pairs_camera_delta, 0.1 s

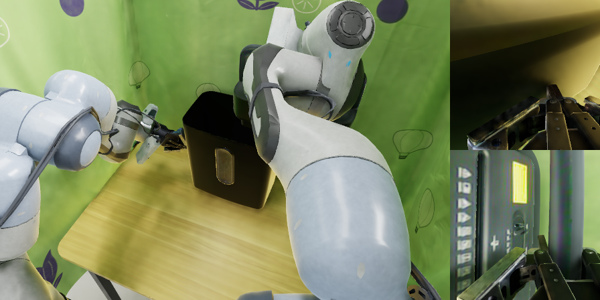R 183 -215 817, 1 -12 99, 21 -97 -12, 27. L -118 -9 1202, 82 33 46, -57 48 67, 0. Camera 1001, 0 -69 -72

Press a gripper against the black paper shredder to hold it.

R: position x=+34 y=+18 z=-20 rotation rx=+0.5 ry=-0.2 rz=+0.3 grip=-27 | L: position x=-3 y=-7 z=-5 rotation rx=-0.1 ry=+0.1 rz=-0.1 grip=+1
